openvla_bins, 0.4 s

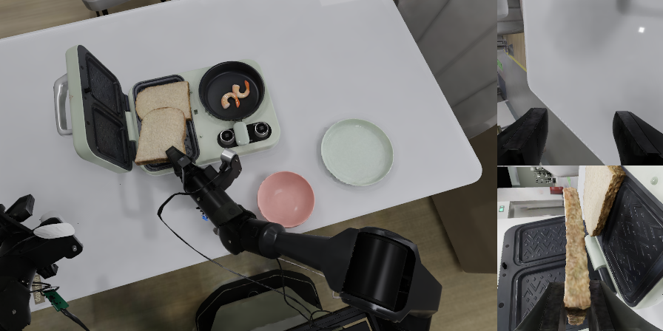R -155 -19 665, -64 -64 42, 11 46 88, 12. L -383 91 569, -29 -49 82, 22 80 55, 48. Camera 763, -1 -31 -95

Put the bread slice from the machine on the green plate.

158 106 121 131 130 136 33 128 128 128 128 128 128 151
